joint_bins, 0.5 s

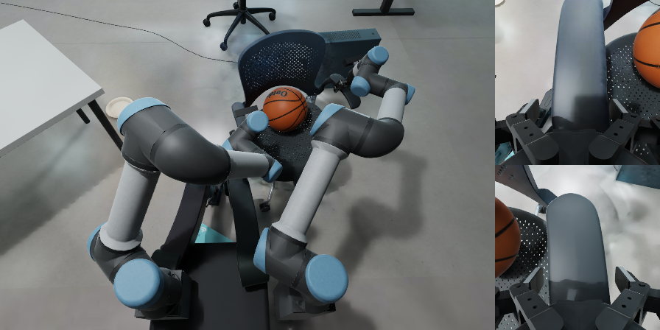R joints -210 -25 42 -121 -73 -48, 893 -531 637, 35 14 -93, 35 -94 -1, 85. L joints -225 -53 104 -157 -62 -58, 642 -43 631, 50 16 -85, 29 -96 0, 85. Camera -123 -32 1622, 51 -2 -86, -3 -100 0

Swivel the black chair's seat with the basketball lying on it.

127 120 145 116 126 136 255 136 129 130 116 124 147 255
